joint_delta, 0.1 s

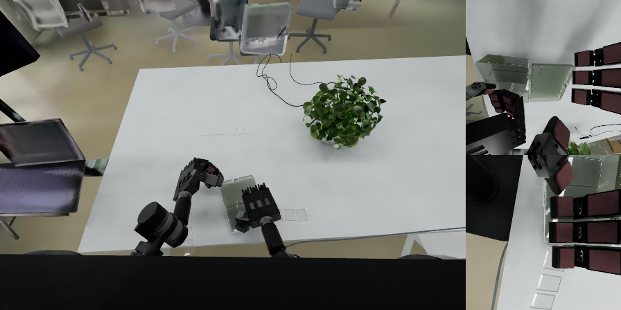R joints 94 -112 -98 -48 26 -13 -56, 417 -52 38, 18 74 -65, 68 -57 -46, 8, tips -18 94 159, -33 97 128, -37 117 105, -35 139 83. L joints 76 103 108 68 64 -27 74, 539 77 139, 61 -78 12, -45 -22 86, 59, tips -23 -98 157, -25 -155 168, -28 -181 147, -27 -199 118. Torso joints 13. Base. Camera 110 -2 933, 57 3 -82, 2 -100 -2

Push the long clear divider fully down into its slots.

R501502500499501502500499t500500500i500499500m500499499r500499499 L500500500500500500500499t500500499i500501500m500500500r500500500 B500500500
